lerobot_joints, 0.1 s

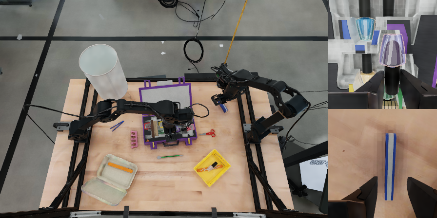R joints -54 88 50 -51 0 10, 197 -321 64, 0 0 -100, 43 -90 0, 30. L joints 6 136 116 -67 -1 -2, 35 -13 67, 1 -6 -100, -99 -12 0, 15. Camera -299 4 1055, 41 1 -91, 1 -100 -1
{"right_j1.pos": -54.0, "right_j2.pos": 88.2, "right_j3.pos": 49.7, "right_j4.pos": -50.8, "right_j5.pos": -0.1, "right_j6.pos": 10.4, "right_grip.pos": 37, "left_j1.pos": 5.6, "left_j2.pos": 136.2, "left_j3.pos": 116.5, "left_j4.pos": -67.1, "left_j5.pos": -0.8, "left_j6.pos": -2.2, "left_grip.pos": 19}

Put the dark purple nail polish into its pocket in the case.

{"right_j1.pos": -54.4, "right_j2.pos": 88.3, "right_j3.pos": 49.5, "right_j4.pos": -50.7, "right_j5.pos": -0.1, "right_j6.pos": 10.7, "right_grip.pos": 37, "left_j1.pos": 5.7, "left_j2.pos": 136.3, "left_j3.pos": 116.4, "left_j4.pos": -67.0, "left_j5.pos": -1.0, "left_j6.pos": -2.0, "left_grip.pos": 0}
